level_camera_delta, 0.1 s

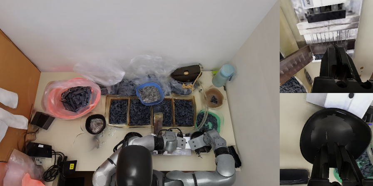R 328 1069 165, -1 100 1, -29 -1 96, 10. L 134 1066 157, 0 100 -2, -15 -2 -99, 1. Camera 1120, 0 92 39, 100 0 0

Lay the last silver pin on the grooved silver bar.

R507508494499500500501 L501504504501495501499
